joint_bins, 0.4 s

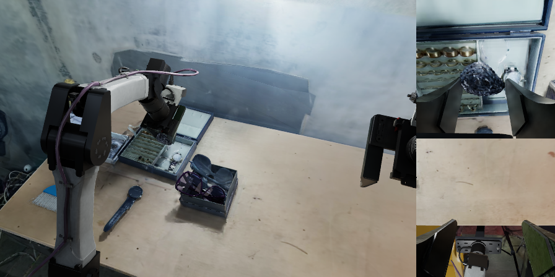R joints -11 85 109 -86 -6 -10, 278 -272 317, 48 2 -88, 2 -100 -2, 87. L joints 5 121 97 -43 5 9, 464 262 68, 38 -6 -92, -9 -100 2, 55. Camera -85 -79 717, 65 24 -72, 34 -94 0

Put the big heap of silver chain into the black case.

128 128 128 128 128 128 255 117 143 120 150 122 117 148
